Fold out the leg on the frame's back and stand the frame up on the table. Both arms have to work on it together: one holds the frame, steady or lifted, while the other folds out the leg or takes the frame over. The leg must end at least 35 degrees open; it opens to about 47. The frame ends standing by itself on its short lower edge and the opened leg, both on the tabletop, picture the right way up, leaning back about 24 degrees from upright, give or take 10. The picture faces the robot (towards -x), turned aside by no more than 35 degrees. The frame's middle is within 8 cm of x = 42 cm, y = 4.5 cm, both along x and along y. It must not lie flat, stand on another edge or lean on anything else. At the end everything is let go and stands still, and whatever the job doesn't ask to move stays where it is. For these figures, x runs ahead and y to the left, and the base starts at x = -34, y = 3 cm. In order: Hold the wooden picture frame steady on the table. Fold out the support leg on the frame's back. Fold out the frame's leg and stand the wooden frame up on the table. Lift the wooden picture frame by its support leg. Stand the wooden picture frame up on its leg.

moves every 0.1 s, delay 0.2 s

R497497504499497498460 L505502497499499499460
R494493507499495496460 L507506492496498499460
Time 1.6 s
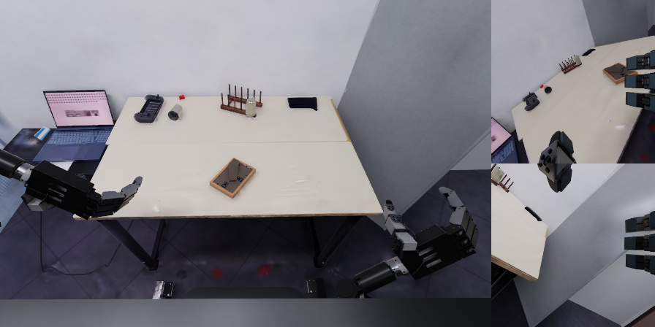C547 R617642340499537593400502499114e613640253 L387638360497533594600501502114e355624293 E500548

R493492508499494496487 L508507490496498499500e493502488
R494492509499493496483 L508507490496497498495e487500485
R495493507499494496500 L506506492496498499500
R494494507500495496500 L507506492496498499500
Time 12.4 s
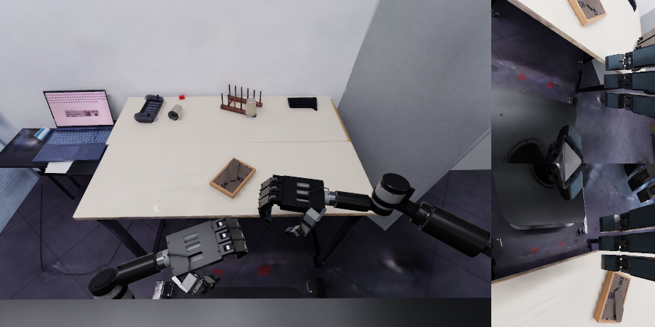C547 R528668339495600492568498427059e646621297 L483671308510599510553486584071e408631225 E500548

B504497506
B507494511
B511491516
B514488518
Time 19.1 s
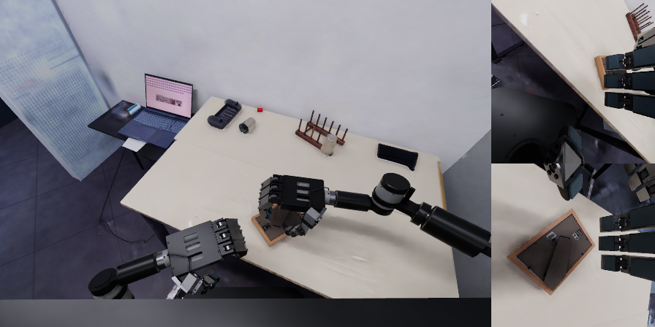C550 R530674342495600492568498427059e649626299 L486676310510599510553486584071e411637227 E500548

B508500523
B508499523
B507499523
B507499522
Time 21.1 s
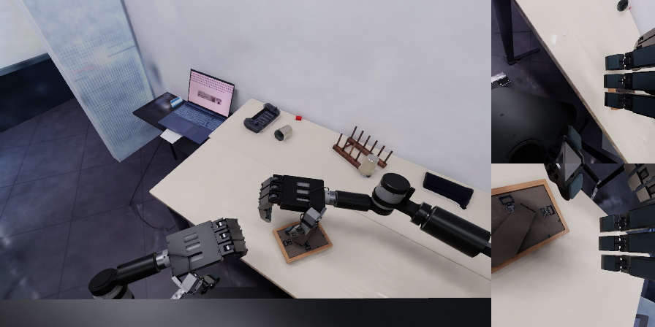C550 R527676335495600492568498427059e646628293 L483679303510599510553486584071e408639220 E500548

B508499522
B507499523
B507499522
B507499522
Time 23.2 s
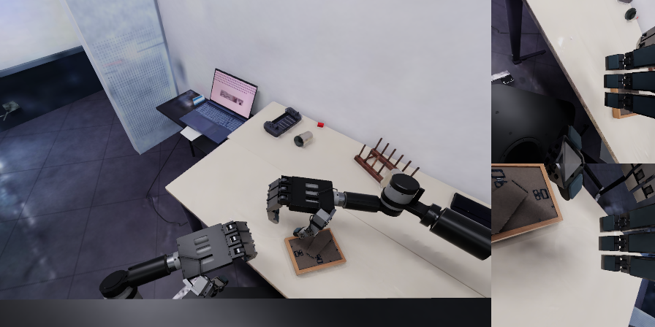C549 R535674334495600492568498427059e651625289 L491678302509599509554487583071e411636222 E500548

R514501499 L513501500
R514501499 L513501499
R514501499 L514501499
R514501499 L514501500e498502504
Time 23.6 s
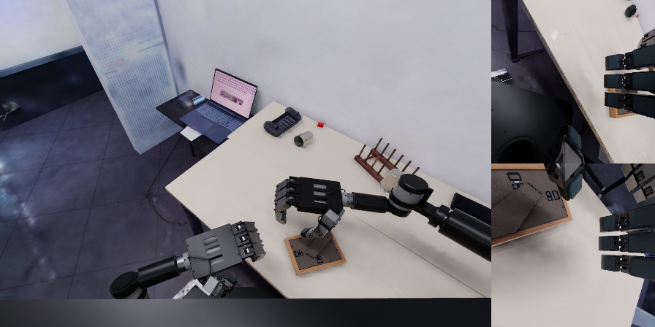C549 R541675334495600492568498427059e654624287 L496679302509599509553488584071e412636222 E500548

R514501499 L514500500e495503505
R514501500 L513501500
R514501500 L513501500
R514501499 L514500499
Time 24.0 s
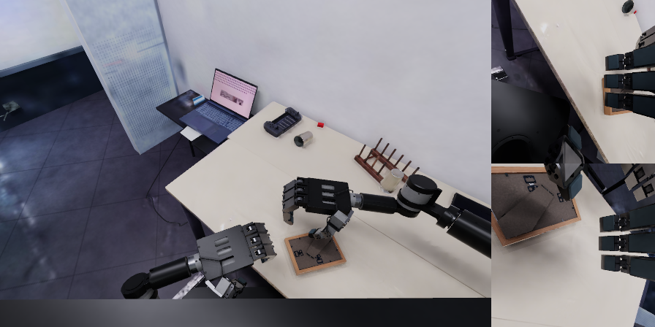C549 R547675334495600492568498427059e657622285 L503679301509599509554488584071e414636223 E500548

R514501499 L514500499
R514501499 L514501500e498502505
R514501499 L514501500e495504506
R513500499 L512501500
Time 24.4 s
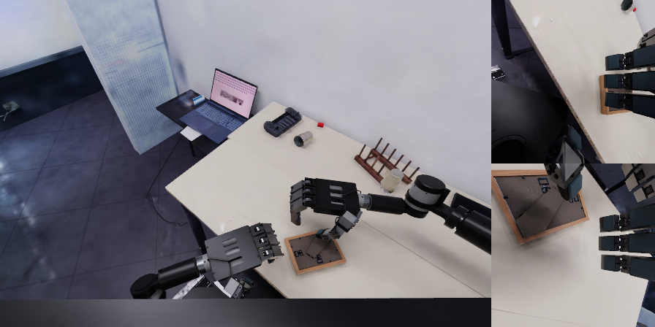C549 R553676333495600492568498427059e659621283 L509679301509599508553488584071e416635224 E500548

R512500499 L511501500
R508501500 L508500500
R507501500 L508499500
R509500500 L509500500e495503505
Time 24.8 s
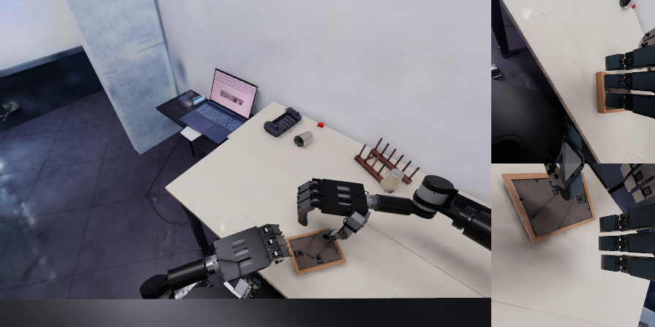C549 R558676333495600492568498427059e662619282 L513680301509599509554488584071e417636227 E500548

R509500499 L509500500e493504506
R508500499 L507501500
R507500500 L506501500
R506500500 L506500500
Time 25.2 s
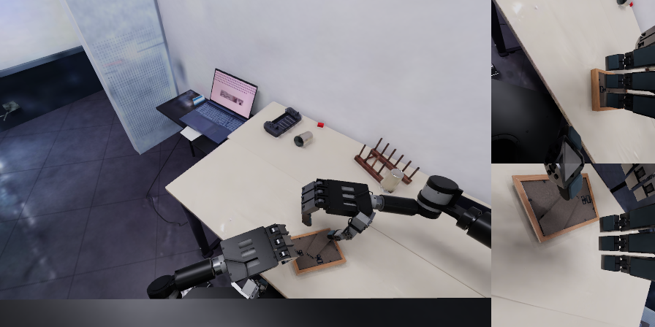C549 R562676333495600492568498427059e663618281 L518680301509599509554488584071e417636228 E500548

R505501500 L506500500
R505501500 L505500500e494503505
R505500500 L504500500e492504506
R504500500 L504500500
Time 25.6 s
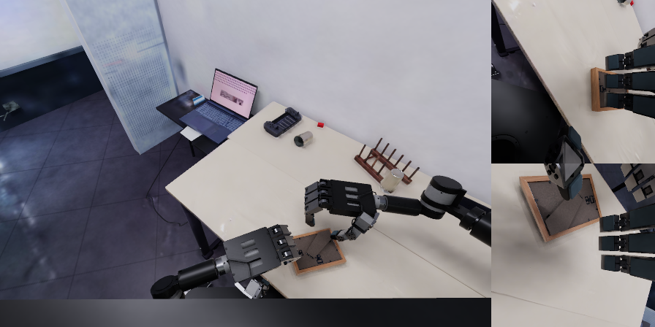C549 R564677333495600492568498427059e664618280 L520680301509599508554488584071e418636229 E500548

R503500500 L504501500
R503500500 L503500500
R503500500 L503500500
R503500500 L502500500e494503504
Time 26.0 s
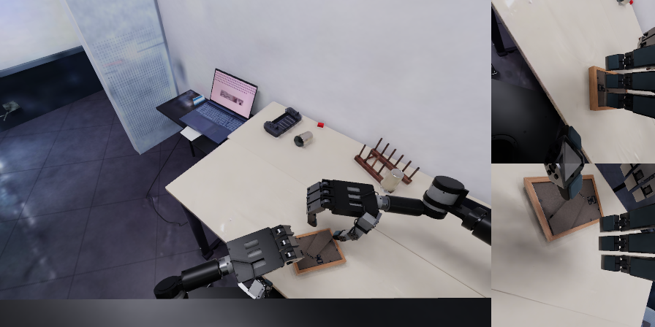C549 R566677333495600492568498427059e664617280 L521681301509599509554488584071e417637231 E500548

R503500500 L502500500e493503505
R503500500 L502500500
R502500500 L502500501
R502500500 L503500500
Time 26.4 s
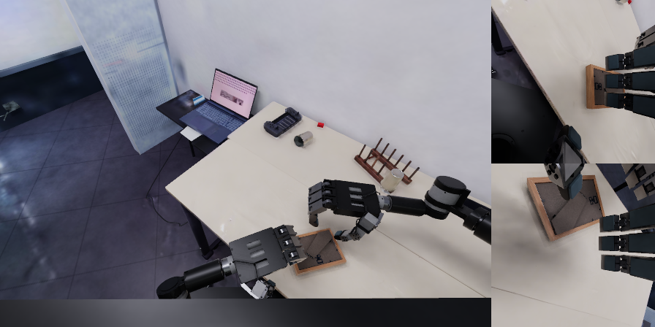C549 R567677333495600492568498427059e665617280 L523680300509599508554488584071e416638232 E500548

R502500499 L503500500
R503500499 L502500500e496502504
R503500500 L502500500e494503504
R502500500 L502500501
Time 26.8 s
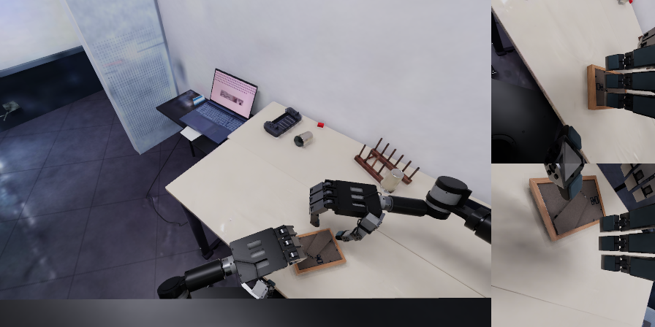C549 R568677333495600492568498427059e665617280 L524681300509599508554488584071e416638232 E500548

R502500500 L502501500
R502500500 L502500500
hold
hold
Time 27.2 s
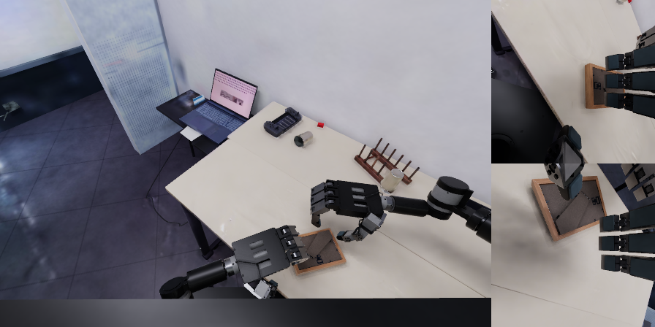C549 R569677333495600492568498427059e665617279 L525681300509599508554488583071e416638233 E500548

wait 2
R501504501500499500500 L504502503500499501500
R501509502 L507505505
R502510502 L508505504
R500508501 L507504504
R500507500 L505504503
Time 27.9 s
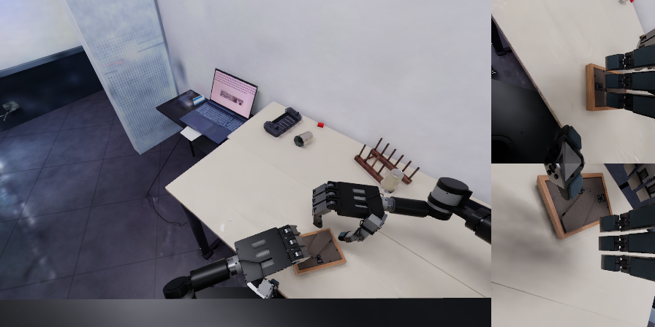C549 R571680333496600492568497427059e665617280 L526683302507599509553489584071e418638234 E500548

R500506500 L504504503e499502508
R500506500 L504505503e498502509
R500506500 L503504502
R500505500 L503504501
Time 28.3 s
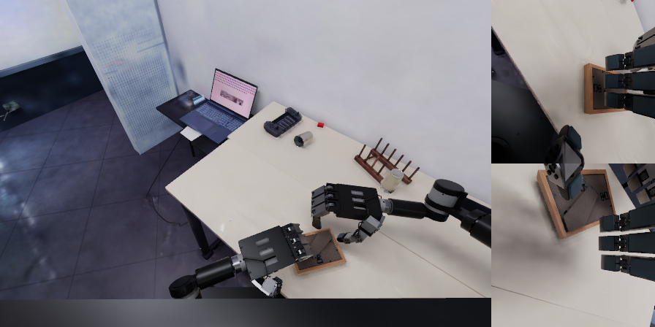C549 R571683333495600492568497427058e663619280 L529684303508599508553488584071e420638237 E500548

R500504500 L503504502
R500504500 L502503502
R500503500 L501502501
R500503500 L501503500
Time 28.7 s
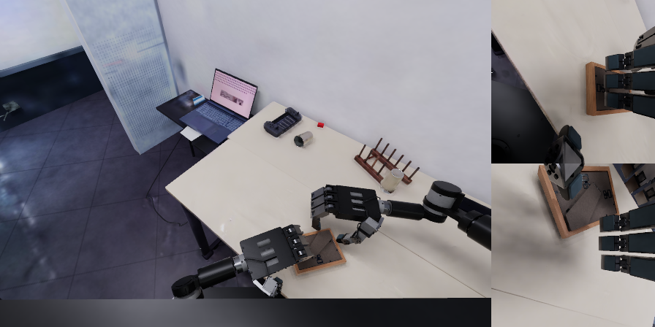C549 R571685333495600492568497427058e662620281 L530687304507599509553489584071e420638239 E500548

R500503500 L501503500e496502505
R500503500 L501502500e495503506
R500503500 L502501500
R500502500 L501502501
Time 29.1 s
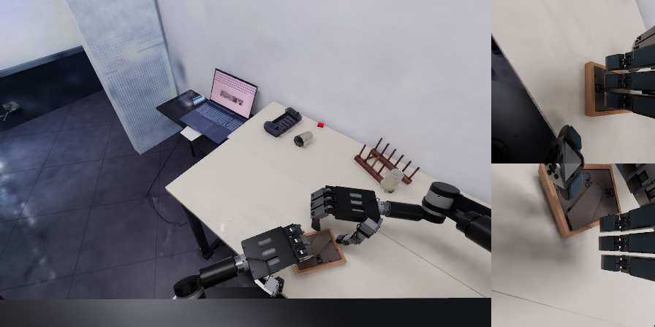C549 R571686334495600492568497427058e661620281 L531687304508599508553489584071e421638240 E500548

R500502500 L501502501
R500502500 L500502500
R500502500 L500502500
R500503500 L501502500
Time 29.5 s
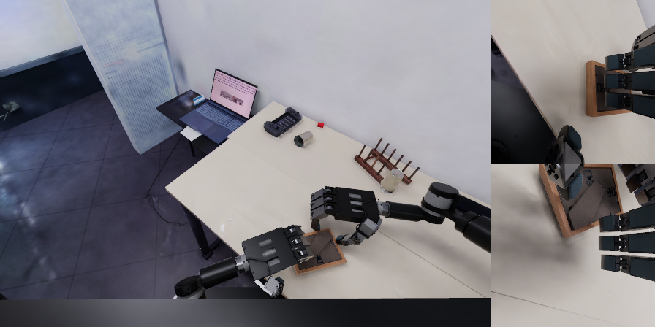C549 R571687334495600492568497427058e660621281 L531688304508599508553489584071e421638241 E500548

R500503499 L501502500
R499502499 L500502501e495502505
R500502500 L500502501e495502506
R500502500 L501502500
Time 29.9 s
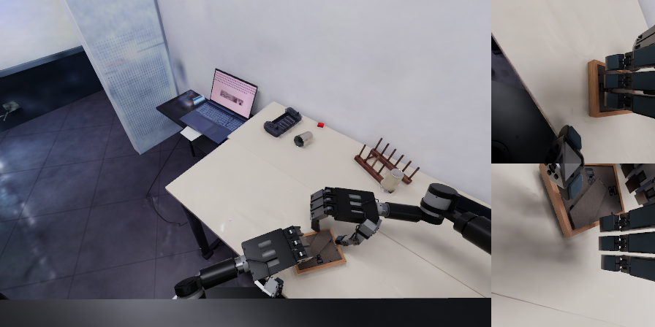C549 R571688334495600492568497427058e660621281 L531690304508599508553489584071e421638242 E500548

R500502500 L501503500
hold
hold
hold
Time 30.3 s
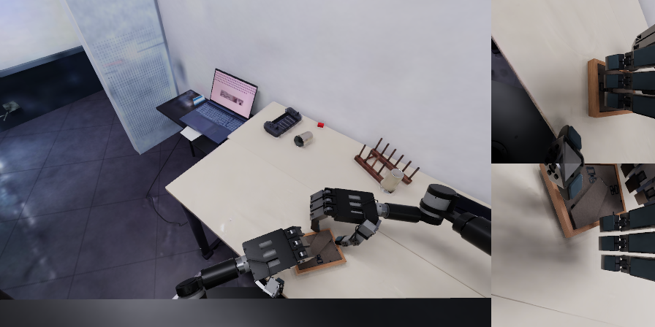C549 R571689334495600492568497427058e659622281 L531691304508599508553489584071e420639243 E500548

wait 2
R499502500 L500502500
R498504500 L500505500
R498504500500499500500 L500505500
R499503500 L500504500
R499503500 L500504500500499500500
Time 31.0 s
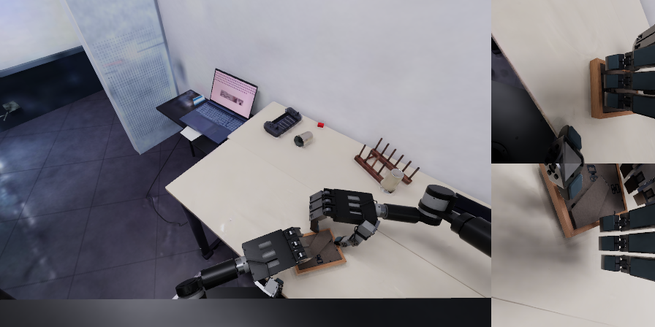C549 R571690334495600492568497427058e659622282 L531692304507599509553489584071e420639243 E500548

R499503500 L500504500
R499503500 L501503500
R499502500 L500503500
R499502500 L500503500e496502504
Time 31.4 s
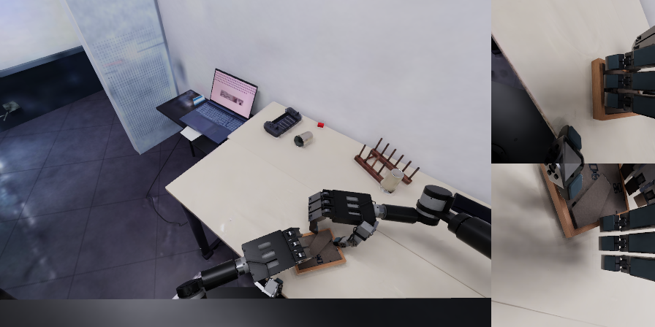C549 R570692334496600492569497428058e657623282 L531694305508599509552488584070e421638244 E500548

R499502500 L500502500e496502505
L500502500
R500501500
L500501500
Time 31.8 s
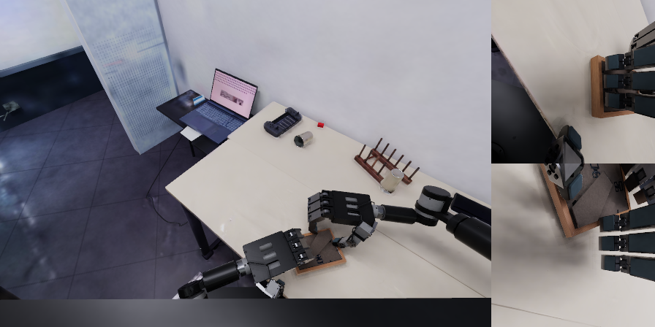C549 R570693334496600492569497428058e657624283 L532694304509599509552488584070e421639245 E500548

R500501500 L500502500
R500502500 L500503500
L500502500
R500502500 L500502500
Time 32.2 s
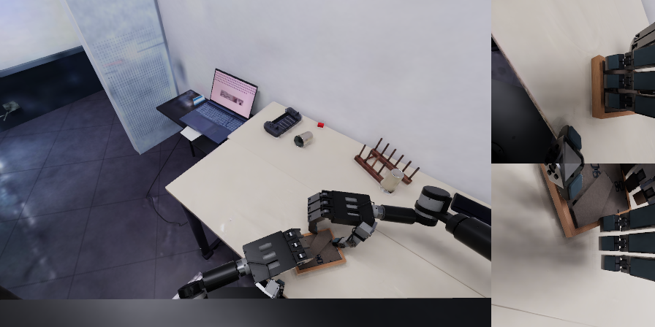C549 R570693334495600492569497428058e656624283 L532694304509599508552488585070e421639245 E500548

R500502500 L500503500
L500503501
R500502500 L500503501e496502505
L500502500e496502504
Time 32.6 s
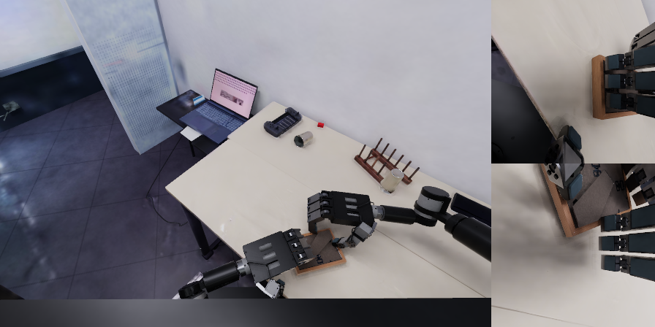C549 R570693334495600492569497428058e656624283 L532695304509599508552488585070e422638246 E500548

hold
hold
hold
R500501500500499500486
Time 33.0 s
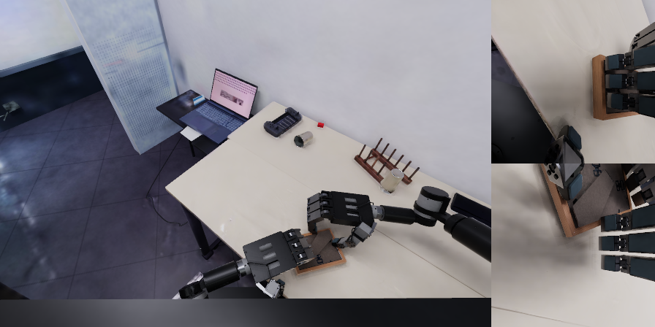C549 R570694334495600492569497428058e656624283 L532695304509599508552488585070e421639247 E500548

R500502500500499500486
hold
R500502500
R500503500
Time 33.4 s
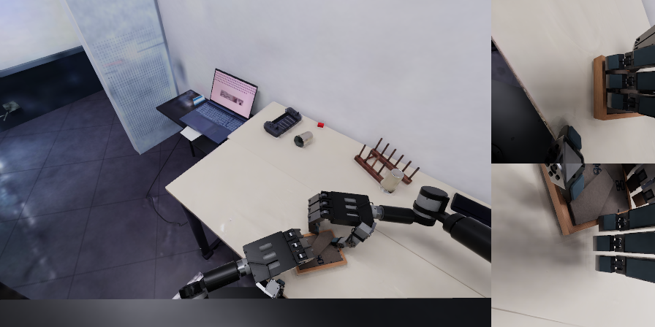C549 R570694334495600492570497428045e655625284 L532695305509599508552488585070e421639247 E500548

R500502500
hold
hold
hold
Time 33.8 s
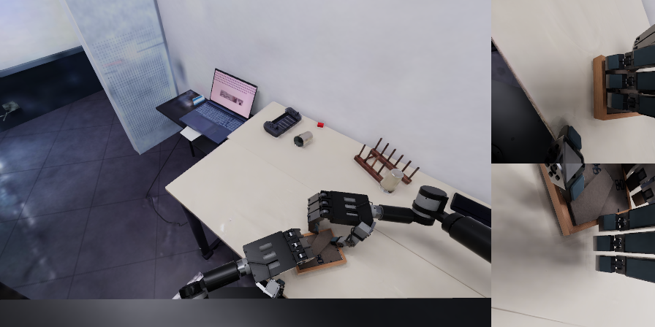C549 R570694334495600492570498429045e654625284 L532695305509599508552488585070e421639247 E500548

hold
R500501501500500500486
R500501500500500500486
hold
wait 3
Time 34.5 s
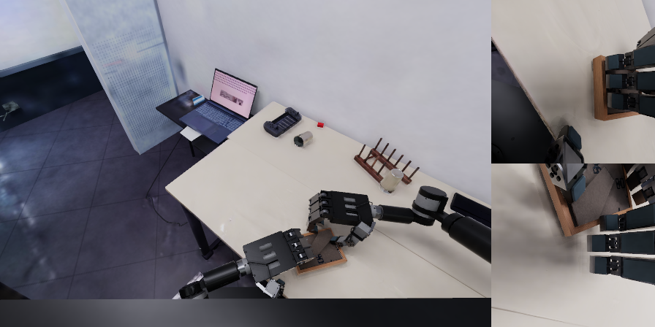C549 R570694335495600492570498428031e655625284 L532695305509599508552488585070e421639247 E500548

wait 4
R499497501503500497500
R498494502507500495500
R499491500509500493500
R500489498509500492500
R500489497510500491500
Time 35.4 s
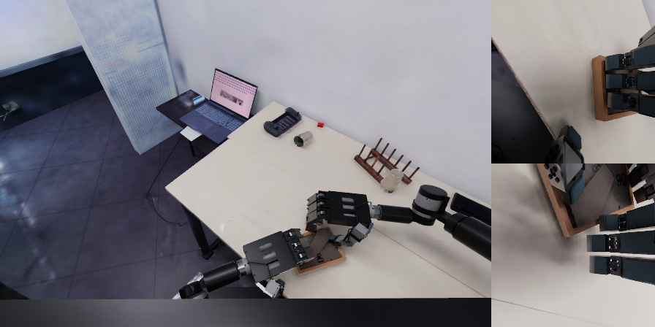C549 R568693335500600499569499428031e658623282 L532695305509599508552488585070e421639247 E500548

R499490497510500491500
R499490497510500491500
R498490497510500491500
R498490497510500491500
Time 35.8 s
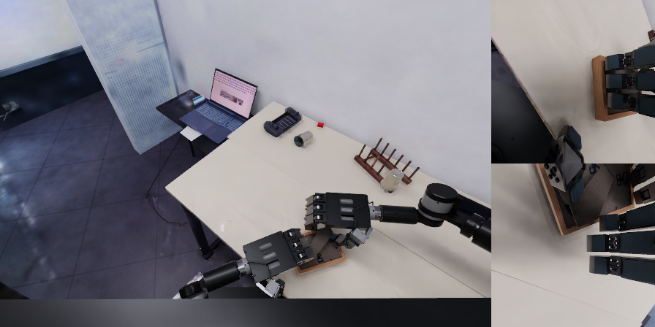C549 R567688334513598515569502428031e665617278 L532695305509599508552488585070e421639247 E500548

R498490496510500491500
R498492497509500492500
R498493497509500493500
R498493497507500494500 L498495500e491503501
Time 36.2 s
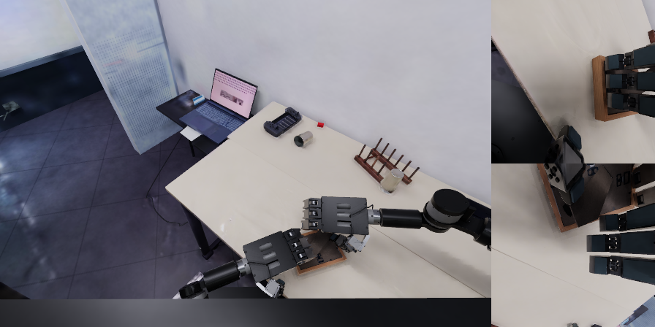C549 R566684332526592529569503428031e670612277 L532695305509599508552488585070e421639247 E500548

R498494497506500495500 L496491499e487504499
R499497499504499497500 L493494499
L493496499
R500500500e498505494 L494498498
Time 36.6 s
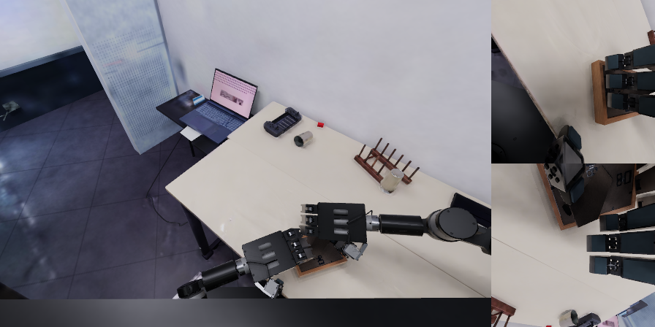C549 R565681329533587537570504428031e672610277 L531694305508599509552488584070e418640247 E500548

R500500500501500499500e498505494 L495498498
R500501498 L495498498
L496498499
L497498499
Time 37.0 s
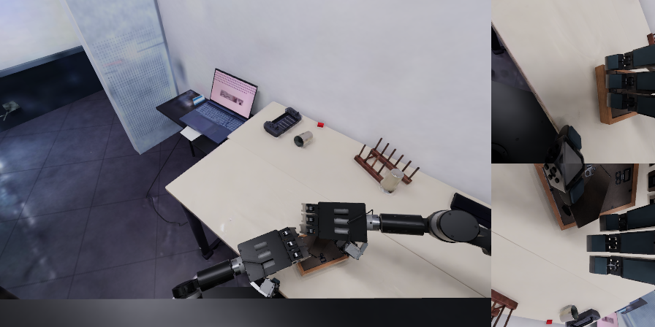C549 R566681330534586539570504428031e671611276 L528693305508599509552488585070e415641245 E500548

L497498499
R500499500 L497498498
L497498498
R500499500 L497499499
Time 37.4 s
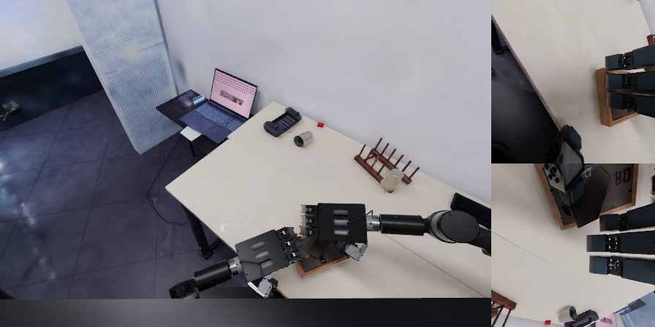C549 R566681330534586539570504429031e671611276 L526692304508599509552488585070e413641245 E500548

R499499499501500499500 L498499500
L498499499
L498499499
L498499499
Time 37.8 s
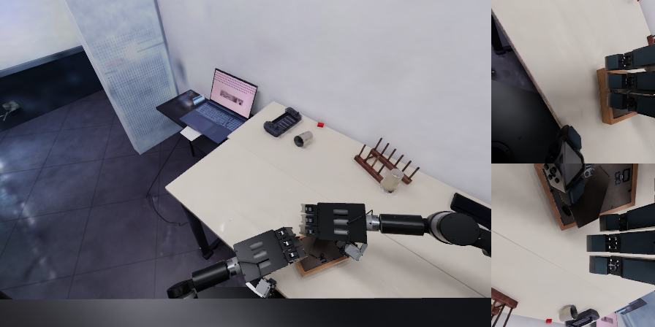C549 R566681330535585539570504429031e671611276 L525692304508599509552488585070e412641244 E500548

L498498499
L498499499
Re499503496 L498499499
Re499503496 L498499499
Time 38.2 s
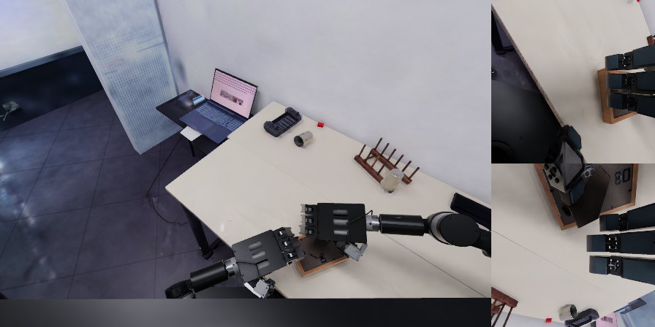C549 R566681330535585539570504429031e671611276 L524691304508599509552488585070e410641244 E500548

L498498499
L499498499
R500499500 L499499500
hold
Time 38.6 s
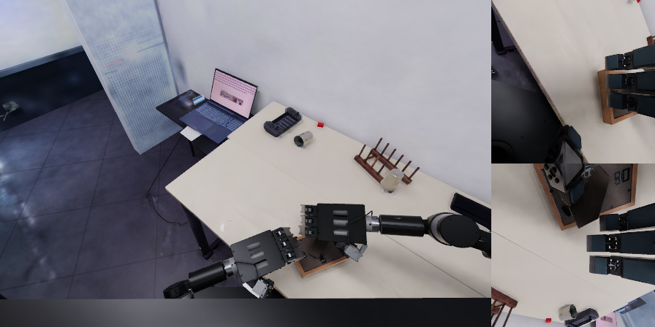C549 R565680330535585540570505429031e671612275 L523691304508599509552488585070e409642243 E500548

hold
hold
hold
R501497501497501502526 L498495502502500498506
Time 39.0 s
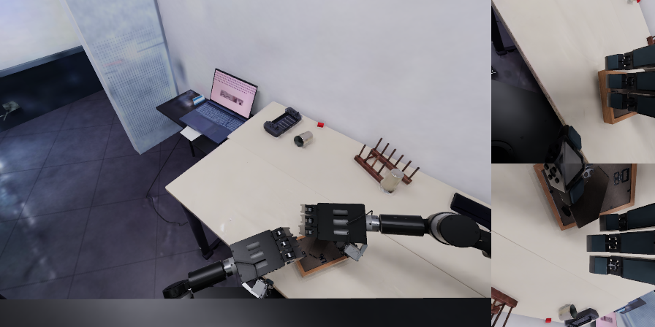C549 R565680330535585539570504429031e671612275 L523691304508599509552488585070e409642243 E500548

R501494501493503504526 L495490504504501497506
R501494501491503506506 L495489504504501496500
R501495502494502504500 L496492504503501497500
R501495501493503504500 L495491504503501498500
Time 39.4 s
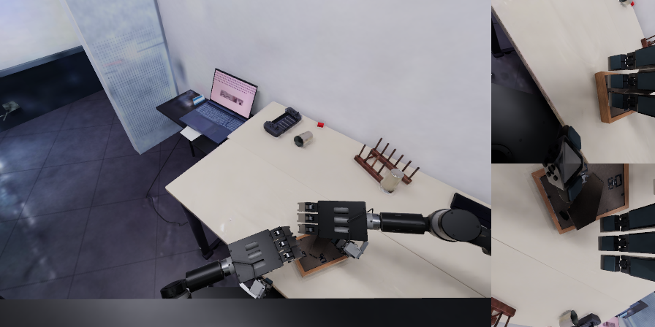C549 R565679329532589533569502427057e671611275 L522688304511599512552484584076e407642243 E500548

R502495503492503505500 L494489505504501497500
R502494501491503506500 L494489505504501496500
R501495501494503504500 L495492504503501498500
R501496501494504504500 L495491503504501498500
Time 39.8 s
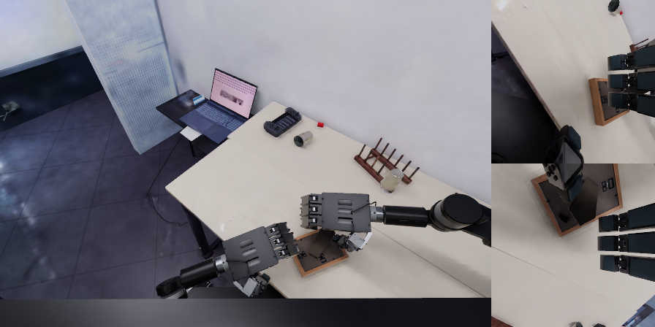C549 R565677330526594521565499424056e671611275 L520684306516597518553477582076e405643244 E500548

R502496502493504505500 L494490504504501497500
R502495503492505505500 L494489504504501496500
R501496502494504503500 L495492504503501497500
R501497502494504503500 L495491502503501498500
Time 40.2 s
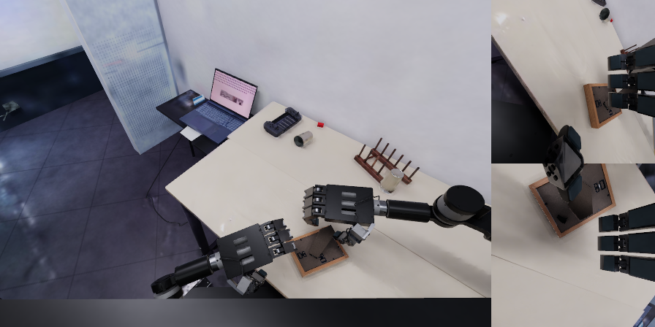C549 R566674332520597510561496421056e672611275 L517680308520595523553470579076e402643244 E500548

R502497503493506504500 L494489503504501497500
R502496503493507504500 L493489504504501496500
R502497501494505503500 L494491503504501498500
R502498502495505503500 L495491502504501498500
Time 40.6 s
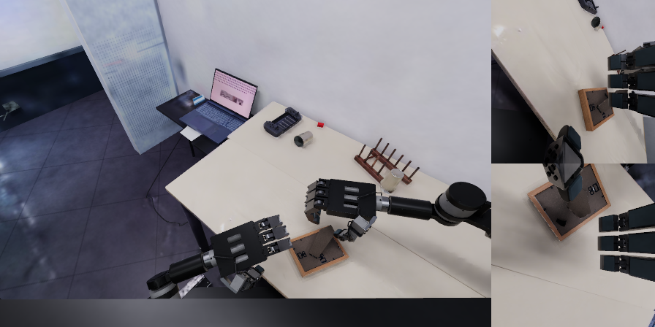C549 R566673332515599499555490417056e672610274 L515676309525593528552463577076e400643245 E500548

R502498503494507503500 L494490503504501497500
R502498502493507503500 L493489503504501496500
R501499502495506502500 L494491502503501497500
R501499502496506502500 L494491502503501498500
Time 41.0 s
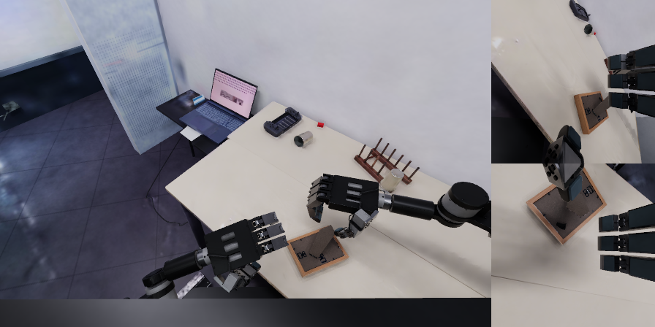C549 R567672334510599488548485413056e673609274 L512671310529590533552456574076e397644246 E500548

R502499502495507502500 L493489502504501497500
R502500501494508502500 L492489502504502497500
R502500503496507501500 L493491502503501497500
R501500502496507501500 L493491502503501497500e499500499
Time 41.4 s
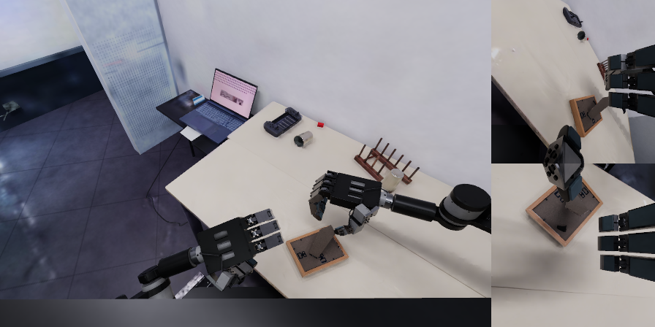C549 R568671335505598480539479410056e674608273 L509667311533587537551450570076e395644247 E500548

R501501502495508501500 L492490501504501497500
R502501502495508501500 L492490502505501497500
R502501502497507501500 L494491501503501498500
R501501502497507500500 L493491501503501498500
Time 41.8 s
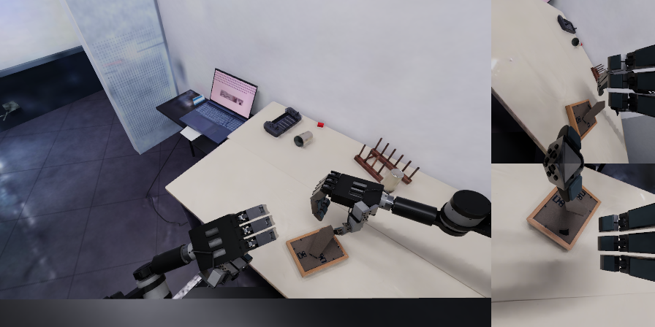C549 R568672335501596471529472409056e675607273 L506663312538583541549444567076e394644247 E500548

R501502501495509500500 L492490501504501497500
R502500504496509500500 L492490501504501496500
R501499504496508500500 L493491501503501497500
R500500502496508500500 L492491501503501498500
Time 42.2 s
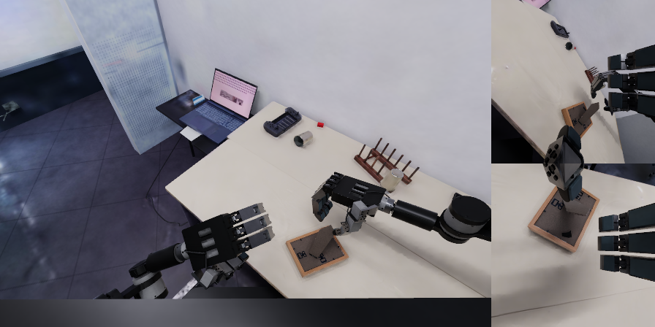C549 R569673334497594465519466408056e676604275 L503658312542579545548438562076e391644248 E500548

R499502500495509501500 L491491500504501497500
R499503500495509500500 L491490500505501497500
R500503500497508500500 L493491501504501497500
R498503499497508500500e497508494 L492491501503501497500
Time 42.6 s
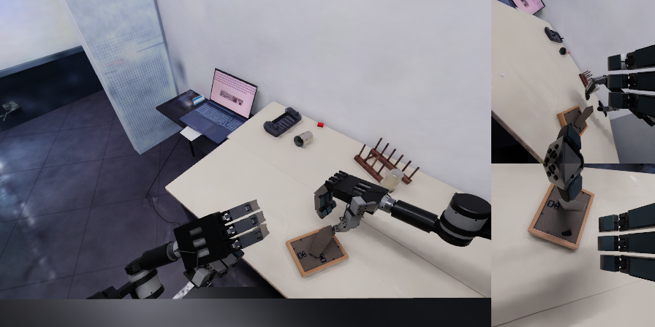C549 R570674337492592461506462408056e676603277 L499655313545574549546433558076e389644249 E500548

R499505499497508498500e495510494 L491490500504501497500
R497505495494509500500 L490491500504501497500
R499504497496508500500 L492492500503501497500
R498505497497508500500 L492491500503501497500
